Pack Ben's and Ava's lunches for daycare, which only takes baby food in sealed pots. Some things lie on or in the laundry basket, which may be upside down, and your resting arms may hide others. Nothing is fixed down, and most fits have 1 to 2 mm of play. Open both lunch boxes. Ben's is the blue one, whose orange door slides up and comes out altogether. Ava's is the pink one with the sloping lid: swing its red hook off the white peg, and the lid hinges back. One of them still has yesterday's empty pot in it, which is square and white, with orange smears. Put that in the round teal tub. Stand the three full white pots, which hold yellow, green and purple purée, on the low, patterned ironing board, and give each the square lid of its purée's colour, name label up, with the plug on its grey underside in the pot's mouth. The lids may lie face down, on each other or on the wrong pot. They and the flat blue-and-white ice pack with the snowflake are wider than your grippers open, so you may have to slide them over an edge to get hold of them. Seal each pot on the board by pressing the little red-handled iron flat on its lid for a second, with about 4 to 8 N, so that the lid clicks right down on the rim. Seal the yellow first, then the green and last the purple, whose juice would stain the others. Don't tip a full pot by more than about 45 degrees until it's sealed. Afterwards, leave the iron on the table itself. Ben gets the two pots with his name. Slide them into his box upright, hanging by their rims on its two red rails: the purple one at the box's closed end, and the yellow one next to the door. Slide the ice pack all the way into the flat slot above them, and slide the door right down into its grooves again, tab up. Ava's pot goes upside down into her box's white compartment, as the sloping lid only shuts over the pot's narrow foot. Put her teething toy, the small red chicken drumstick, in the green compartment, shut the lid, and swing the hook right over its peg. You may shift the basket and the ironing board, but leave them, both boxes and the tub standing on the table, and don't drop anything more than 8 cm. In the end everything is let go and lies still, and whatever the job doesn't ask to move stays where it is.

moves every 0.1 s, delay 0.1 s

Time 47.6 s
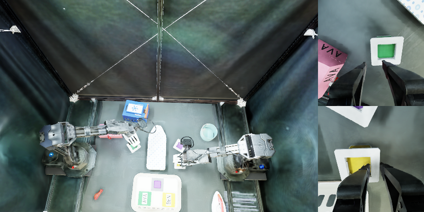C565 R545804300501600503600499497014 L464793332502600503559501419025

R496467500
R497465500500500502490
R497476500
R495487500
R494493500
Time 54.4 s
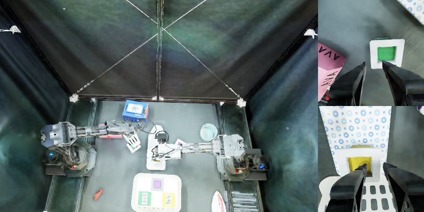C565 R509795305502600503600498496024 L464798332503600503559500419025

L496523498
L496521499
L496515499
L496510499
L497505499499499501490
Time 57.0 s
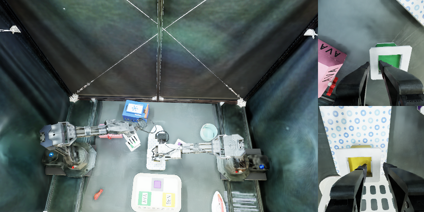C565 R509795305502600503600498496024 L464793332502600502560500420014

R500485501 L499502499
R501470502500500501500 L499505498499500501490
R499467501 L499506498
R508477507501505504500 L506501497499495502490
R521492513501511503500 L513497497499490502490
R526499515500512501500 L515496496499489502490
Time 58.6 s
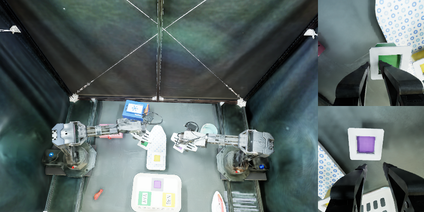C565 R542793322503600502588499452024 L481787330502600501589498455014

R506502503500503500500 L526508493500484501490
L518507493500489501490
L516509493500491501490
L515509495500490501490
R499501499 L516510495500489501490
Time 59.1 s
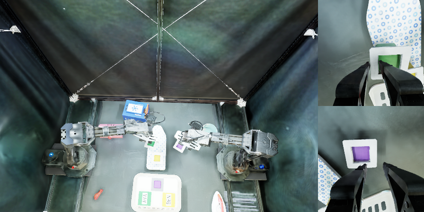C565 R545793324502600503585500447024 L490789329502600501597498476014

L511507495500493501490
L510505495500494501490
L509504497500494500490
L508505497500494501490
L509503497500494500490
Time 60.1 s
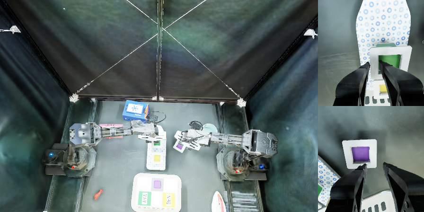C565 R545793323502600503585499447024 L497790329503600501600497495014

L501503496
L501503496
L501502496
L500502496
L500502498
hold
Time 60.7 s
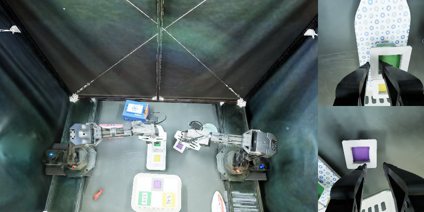C565 R545793323503600502585499447024 L498791327503600501600497495014

hold
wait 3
L499505500500500501490
L498509499
L498511499500500502490
L496511499
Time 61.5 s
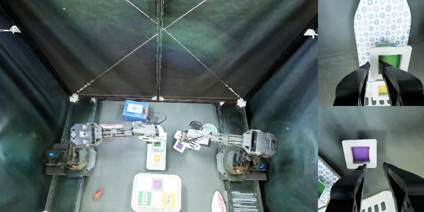C565 R545793323503600502585499447024 L498792328503600502600497495014

L496511499
L496512499
L496510499
L496507499
L498503499
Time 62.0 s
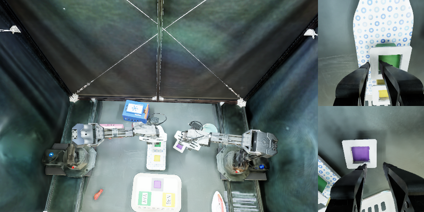C565 R545793323503600502585499447024 L498795328502600502600498495014

L500501500500500500490
L500501499500500500514
L500501499500500500512
L500501499500500500510
hold
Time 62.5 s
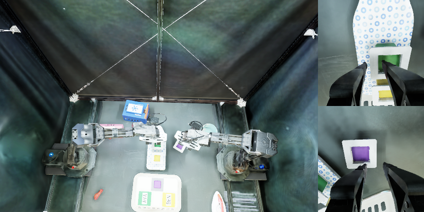C565 R545793323503600502585499447024 L498795328502600502600498495025

hold
L499502500
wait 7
R500514500
R501527499
R503530499
R504526499
R505522499
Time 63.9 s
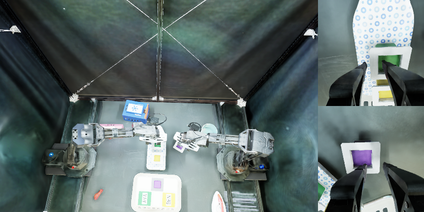C565 R544801323501600503585500447024 L498795328502600502600498495025

R506520499
R506514499
R505508499
R505502499500500499490
R504499499500500500490
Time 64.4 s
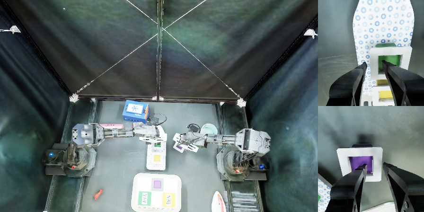C565 R544805323501600503585500448022 L498795328502600502600498495025

R504499499500500500479
R503500499500500500484
R503500499500500500487
R503499500500500500487
R504500499500500499487
R502487500
R499475500500500501490
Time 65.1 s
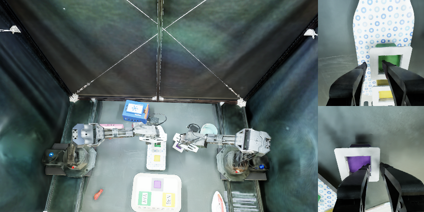C565 R545804323502600502585500448014 L498795328502600502600498495025

R498468501
R499466500501500501490
R500477501
R498488501
R496494502
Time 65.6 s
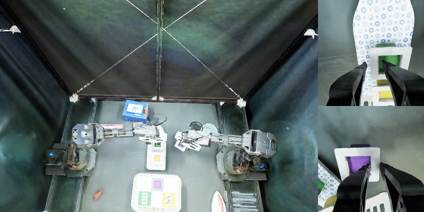C565 R546795323503600502585499448014 L498795328502600502600498495025

R496495501
R496496501
R496496502
R496496501
R498498501
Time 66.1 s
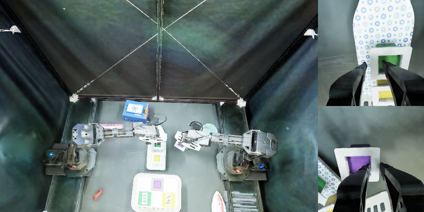C565 R545794323502600503585500448014 L498795328502600502600498495025

hold
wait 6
R500500499 L500484499
R499499498 L500470498500500499500
L503464499501500497500
L506465488502507495509
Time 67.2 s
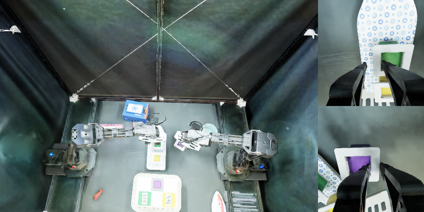C565 R545793323502600503585500448014 L497791327500600502600500495025

L507469478502514495509
R501500500 L508473469503519495506
R501501501 L508474466503521494500
R501503501499500499490 L508475466503521494500
R502506501 L508475467503521494500
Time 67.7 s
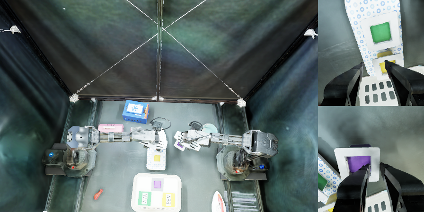C565 R545793323502600503585500448014 L498783315504600504595498469034

R497491504499496499490 L508477472503518495500
R493477507499493499490 L507479476502515495500
R489466510500491499490 L507481479502513495500
R491473509500494500490 L506483485501510495500
R486479513500493500490 L506483484501510495500
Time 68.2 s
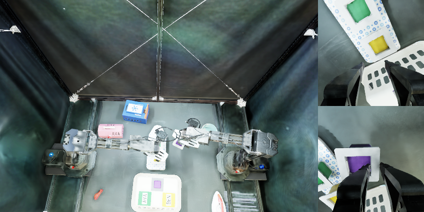C565 R541784324502600503590499456014 L499779304507600505585496448034

R479480518500491500490 L506482482501512495500
R473480522500491500490 L507482478502513495500
R481487517500494499490 L506484483501510496500
R479495518500494499490 L506487483501510496500
R473499522500492499490 L507490480501511496500
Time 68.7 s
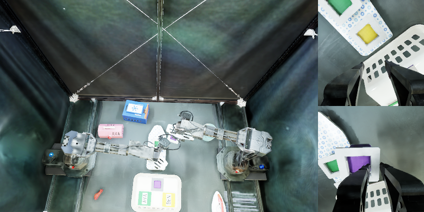C565 R533777330501600503594500467014 L500777298510599505576496436034

R468501527500490499490 L507492477501513497500
R478501520500494499490 L507493481501510497500
R479507520500494500490 L507495482501510497500
R475513522500492500490 L507496481501511497500
R470516526500490499490 L508495476501513497500
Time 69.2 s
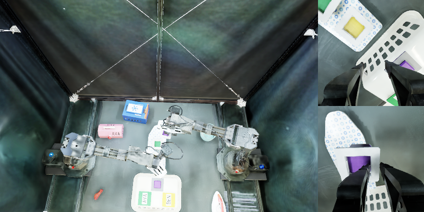C565 R520778338502600503598499481014 L501775289512599505564496423034

R480511519500494500490 L507495482501509497500
R486519515500494500490 L507496481501510497500
R488528514500492500490 L507497480501511496500
R486536515500490500490 L508497477501513496500
R490525512500494500490 L507497481501510497500
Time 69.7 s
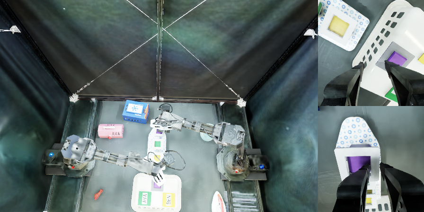C565 R512789344502600503600498495014 L502775281515599504550496413034

R496511508 L507499476501513497500
R499502506 L509500471502516496500
R500500505 L509501465502520495500
R500500505 L508502460502521495500
R500500505 L509502462501520495500
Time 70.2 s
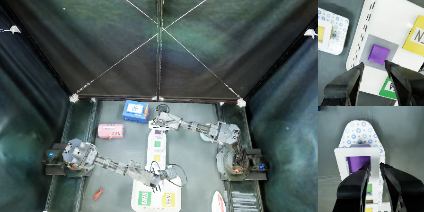C565 R511791345502600503600498497014 L503777269519598503526498404034

R500499504 L508501469501517496500
R500499503 L508499476501514497500
L507497484500508497500
L507496486499506497500
L507497487499506497500
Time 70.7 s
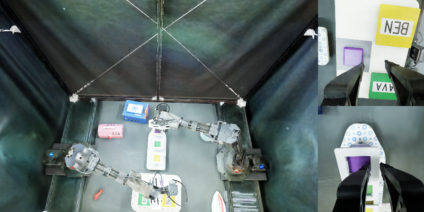C565 R511791346502600503600498497014 L504779260521598501508499400034

L507496487500507497500
L506497486500507497500
L505496487500506497500
L505496488499505497500
L506496489499505497500
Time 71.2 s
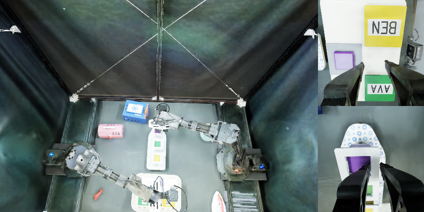C565 R511791346502600503600498497014 L504780255522598500499500400034

L506495490499505497500
L505495493499503497500
L505494495
L505494496
L504495497
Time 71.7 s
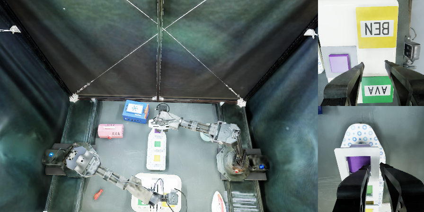C565 R511791346502600503600498497014 L505780253523597499495500400034

L505494497
L505495497
L504496498
L502497498
L501498499
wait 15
R501505500
R503510499
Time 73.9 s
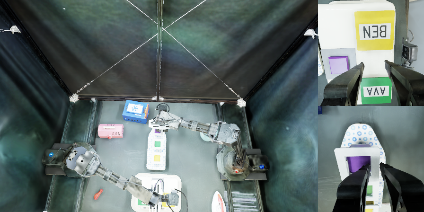C565 R511791346502600503600498497014 L506779253524597499495500400034

R504512499
R506513498499500498490
R506512499
R505513498
R505510498
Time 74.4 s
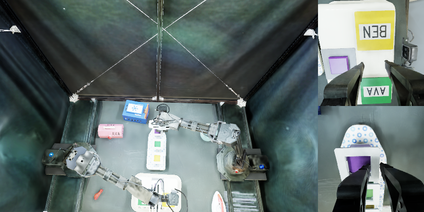C565 R511794346501600503600499497014 L506779253524597499495500400034

R504508498
R502504498499500500490
R501502499
R501502499500500500514
R502503498500500499512
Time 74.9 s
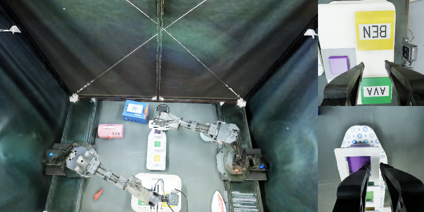C565 R510795346500600503600500496015 L506779253524597499495500400034

R502503498500500499509
R502503498
R502503498
R502503498
R502503498
R502503498
R502502499
R502502499
hold
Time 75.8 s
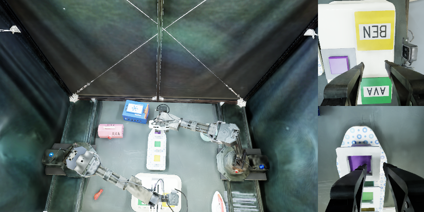C565 R511795347501600503600499496024 L506779253524597499495500400034

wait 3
R500482497500500501500
R500464493500499502500
R504464484498497509500
R507472475496495517500
R510483467494493520500
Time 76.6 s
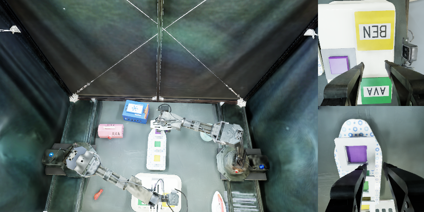C565 R514789342495600499600505499024 L506779253524597499495500400034

R511489465493492521500
R511490465493493521500
R511491465493493521500
R511492465493494521500
R511492466493494521500
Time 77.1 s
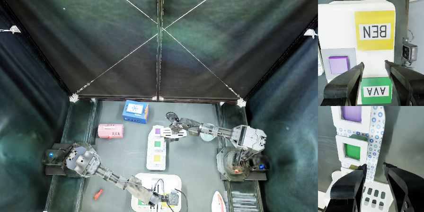C565 R520786325468594486594534510024 L506779253524597499495500400034

R511494466493494521500
R511493467493495521500
R511494468493495520500
R511495469492495519500
R510494468492495519500
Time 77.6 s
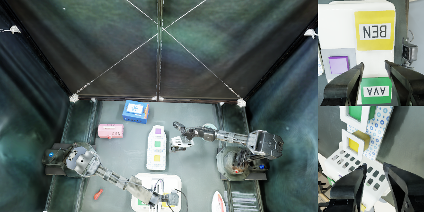C565 R525784311446580473579559516024 L506779253524597499495500400034

R510495468492496518500
R510495467492496517500
R511496468491495517500
R512498465491494517500
R512500464490494516500
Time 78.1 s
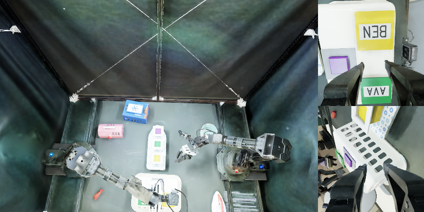C565 R532783296429557458556582516024 L506779253524597499495500400034

R513499464490494517500
R513497464490494518500
R513497464490494517500
R513496464490493517500
R509498477493496511500
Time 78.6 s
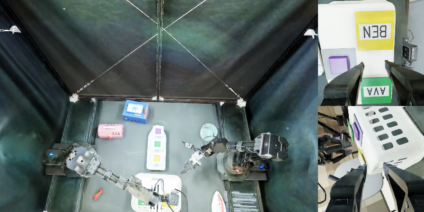C565 R538781280423530444529595511024 L506779253524597499495500400034

R508499480494497510500
R508499481495497510500
R509499479495496510500
R506500485496497507500
R505500488496498506500
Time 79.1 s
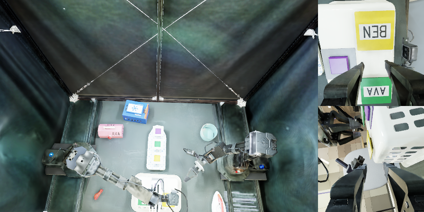C565 R541780272423515438515599506024 L506779253524597499495500400034

R504500490497498506500
R504499490497498506500
R504500491498498505500
R503500491498499505500
R503500491498499505500
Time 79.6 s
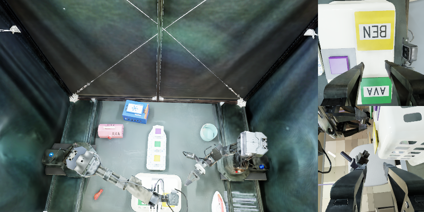C565 R542779267424505435505600502024 L506779253524597499495500400034

R504500491498499505500
R504501495499499503500
R502502498
R501503500
R501502500
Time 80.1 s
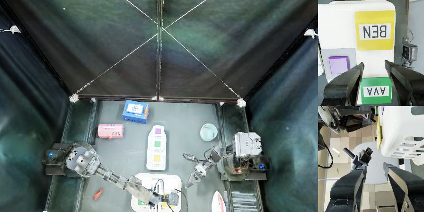C565 R542779265425500434501600500024 L506779253524597499495500400034

R502503500
R502503500
R502502500
hold
hold
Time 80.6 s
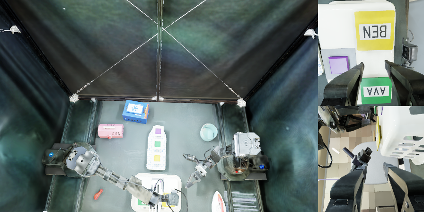C565 R543779265425501434501600500024 L506779253524597499495500400034

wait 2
L502504500
L503507499
L503511499
L502511500
L501514500
L501516500
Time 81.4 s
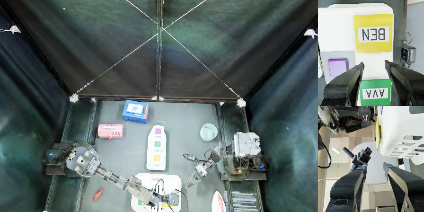C565 R543779265425501434501600500024 L507779252526596498495499400034

L501519499
L501518500
L500516501501500503500
L499513502
L499512501
